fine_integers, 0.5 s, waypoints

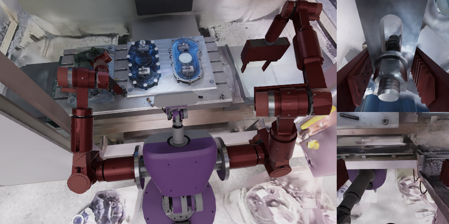R 379 -391 389, -1 0 -100, -2 -100 0, 92. L 563 329 52, 12 -17 -98, 80 60 -1, 34. Camera -166 48 1099, 45 -3 -89, -10 -99 -2
37939,-39073,38909,-31379,278,139,9200,56345,32886,5220,13143,26498,-1427,3416

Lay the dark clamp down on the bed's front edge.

37937,-39082,38908,-31371,278,129,9200,56546,32921,10806,13139,26394,-1336,0
